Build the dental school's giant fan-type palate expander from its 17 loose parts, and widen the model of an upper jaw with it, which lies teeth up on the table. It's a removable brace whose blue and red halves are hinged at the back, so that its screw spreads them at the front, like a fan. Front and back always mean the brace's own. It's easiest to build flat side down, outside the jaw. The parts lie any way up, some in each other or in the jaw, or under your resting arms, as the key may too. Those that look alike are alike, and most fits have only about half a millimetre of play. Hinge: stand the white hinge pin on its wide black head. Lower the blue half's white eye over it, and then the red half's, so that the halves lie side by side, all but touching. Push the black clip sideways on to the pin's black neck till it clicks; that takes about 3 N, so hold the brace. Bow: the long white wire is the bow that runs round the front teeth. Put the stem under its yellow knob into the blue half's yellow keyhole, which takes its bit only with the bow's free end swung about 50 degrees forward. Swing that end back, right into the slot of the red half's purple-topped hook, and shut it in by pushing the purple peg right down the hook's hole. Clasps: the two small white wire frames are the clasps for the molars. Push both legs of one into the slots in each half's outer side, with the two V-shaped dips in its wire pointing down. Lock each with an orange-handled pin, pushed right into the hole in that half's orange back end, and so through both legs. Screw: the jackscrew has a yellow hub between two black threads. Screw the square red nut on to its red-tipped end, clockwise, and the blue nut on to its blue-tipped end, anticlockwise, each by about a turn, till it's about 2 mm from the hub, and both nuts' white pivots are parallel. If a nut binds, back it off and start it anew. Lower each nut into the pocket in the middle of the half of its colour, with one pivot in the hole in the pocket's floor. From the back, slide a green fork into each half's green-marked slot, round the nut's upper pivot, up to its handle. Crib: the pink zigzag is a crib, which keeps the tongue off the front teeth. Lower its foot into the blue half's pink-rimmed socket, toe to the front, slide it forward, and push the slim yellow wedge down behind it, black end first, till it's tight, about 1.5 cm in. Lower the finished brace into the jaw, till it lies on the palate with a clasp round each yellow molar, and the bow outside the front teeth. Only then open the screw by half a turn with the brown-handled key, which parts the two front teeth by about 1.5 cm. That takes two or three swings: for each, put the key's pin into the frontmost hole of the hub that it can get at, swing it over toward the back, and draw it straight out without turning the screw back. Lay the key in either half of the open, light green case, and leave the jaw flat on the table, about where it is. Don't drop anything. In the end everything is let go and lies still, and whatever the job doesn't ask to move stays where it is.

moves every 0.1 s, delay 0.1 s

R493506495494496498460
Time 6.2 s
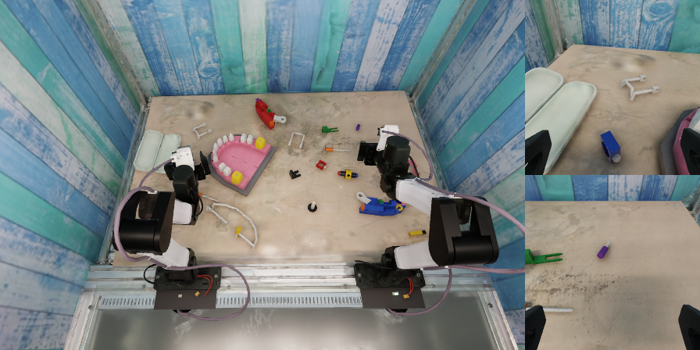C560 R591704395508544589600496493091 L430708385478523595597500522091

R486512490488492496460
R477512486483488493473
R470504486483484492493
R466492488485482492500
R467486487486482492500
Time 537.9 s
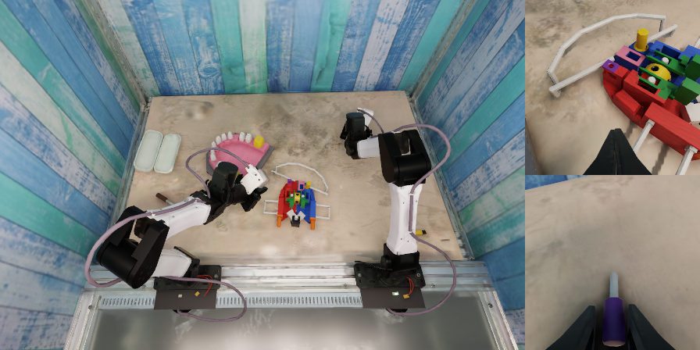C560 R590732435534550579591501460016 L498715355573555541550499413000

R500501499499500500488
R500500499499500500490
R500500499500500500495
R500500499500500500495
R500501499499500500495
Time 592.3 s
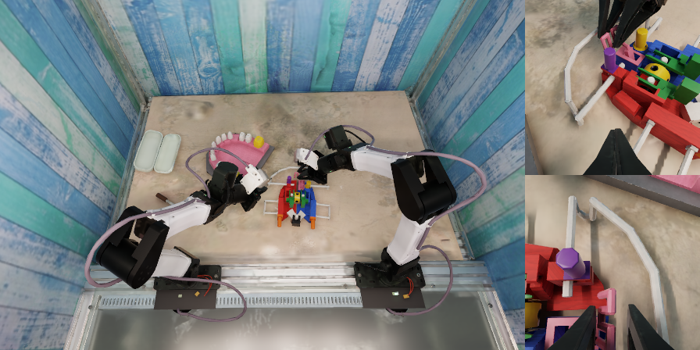C560 R525724374432572511512497599021 L498715356572555541550499413000

R511483484495498502500
R515479485496498501500
R517470485496499501500
R517463485496500501500
R523457488494507500523
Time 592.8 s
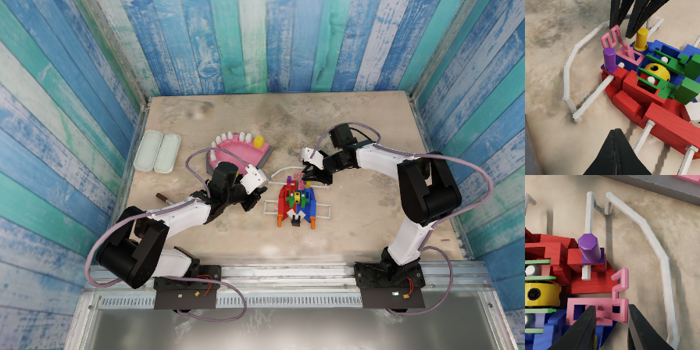C560 R530720371432573507512502599021 L498715356572555541550499413000

R529456489492514499523
R532466489489519498512
R533478489487522497500
R533489488486524496500
R534493487485525495500
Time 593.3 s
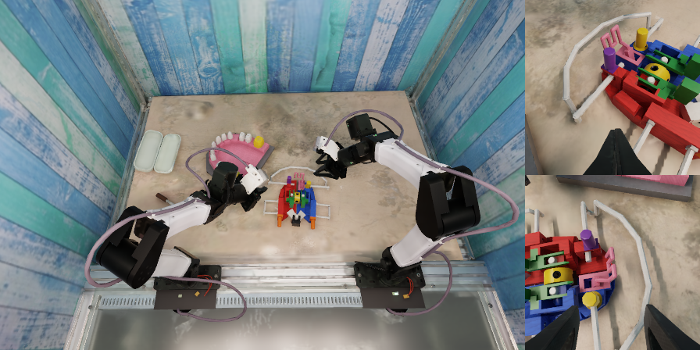C560 R540708371435575514531509595044 L498715356572555541550499413000

R534495485485525495500
R535499481485526495500
R535502479484526495500
R536503478484526496500
R535502479485526496500
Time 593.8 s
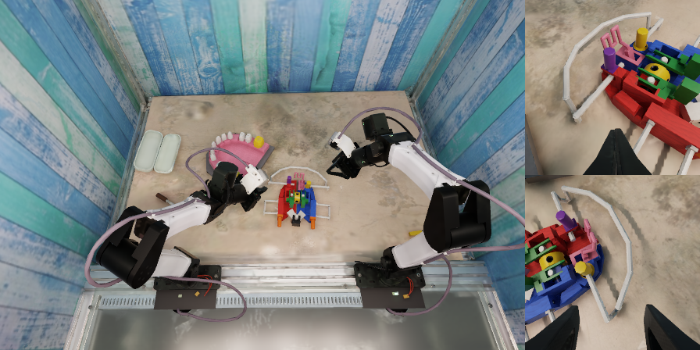C560 R552705370444580522557518580044 L498715356572555541550499413000

R535503478485526496500
R533504477485526496500
R533504477485526496500
R533505476485527497500
R534505475485527497500
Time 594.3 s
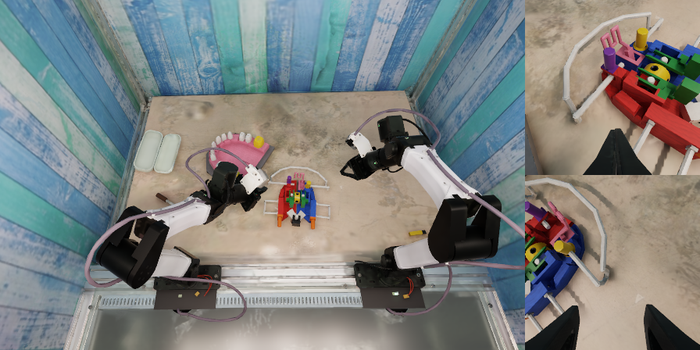C560 R565705367455585527580526554044 L498715356572555541550499413000

R533505474486527497500
R532506473486527497500
R531507472486527497500
R531507471486527497500
R531507471486527497500
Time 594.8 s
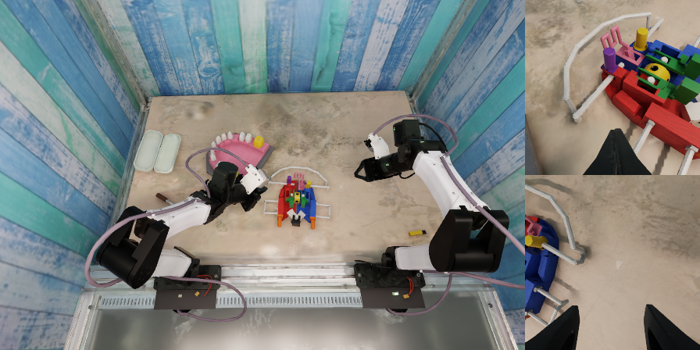C560 R575705363464589529592529527044 L498715356572555541550499413000

R530508471487527497500
R530508470487527497500
R529509470487527498500
R529509469487527498500
R528509469487527498500
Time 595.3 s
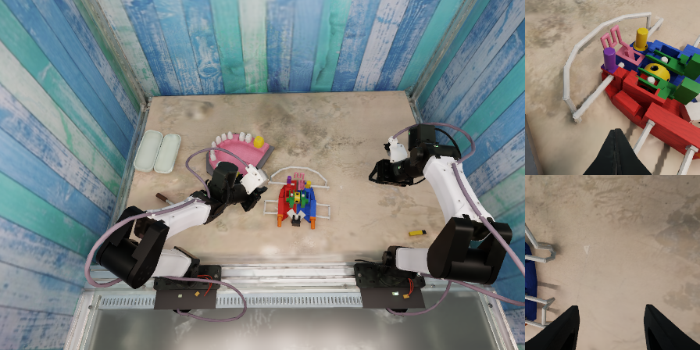C560 R587706358474592529596529495044 L498715356572555541550499413000

R527510468488527497500
R527510468488527496500
R526510467488527497500
R526510467488527497500
R525511466488527497500
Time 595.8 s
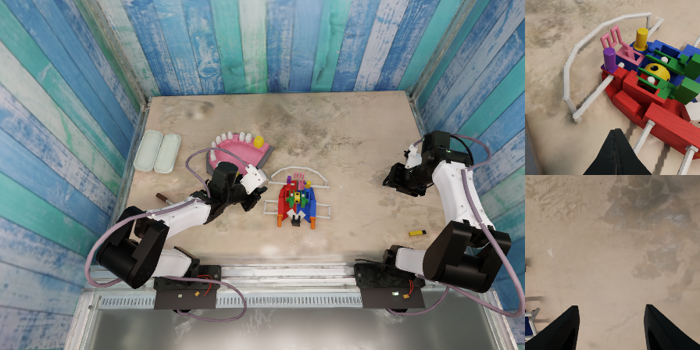C560 R597707353484595526589525463044 L498715356572555541550499413000

R524511466488527497500
R523511465489527497500
R522511465489528497500
R521511464489528497500
R521511465489528497500
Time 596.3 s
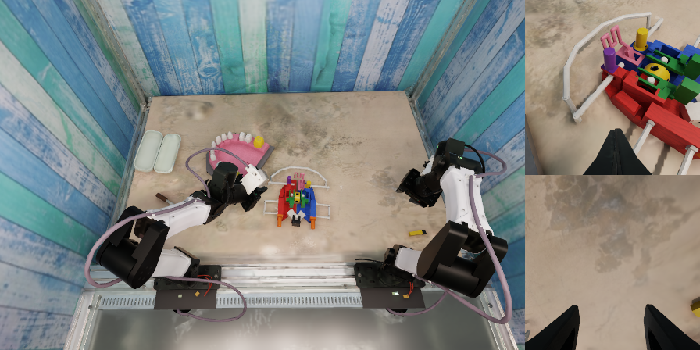C560 R607710346493597522573520435044 L498715356572555541550499413000

R520512464489527497500
R519512464489527497500
R518512464489527497500
R518512464490528497500
R517512464490527497500
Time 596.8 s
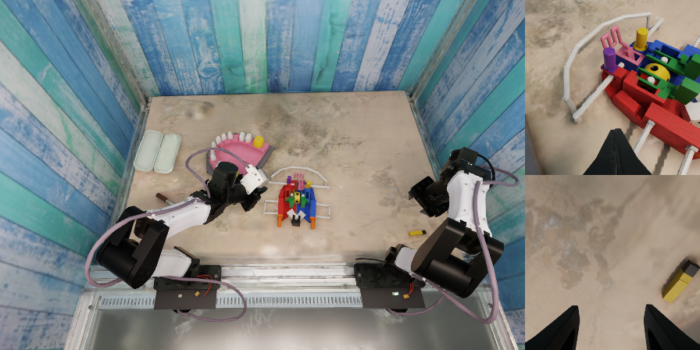C560 R616713339500599515549513414044 L498715356572555541550499413000

R515511466490525497500
R510509471491520497500
R508508474492517497500
R506509475492515498500
R506509475492514498500
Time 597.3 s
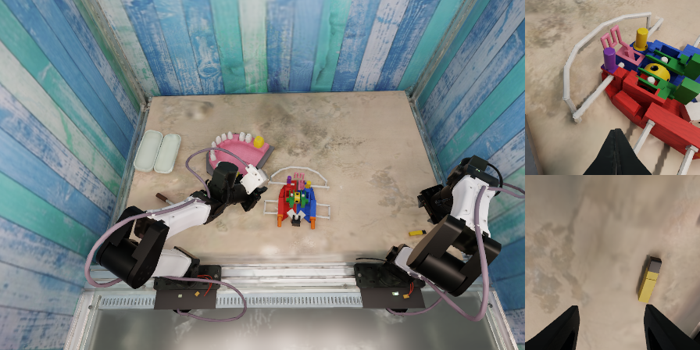C560 R621715333505599510529508405044 L498715356572555541550499413000

R505509477492513498500
R503508478493511498500
R503509479493511499500
R503509478493510499500
R502509480493509499500
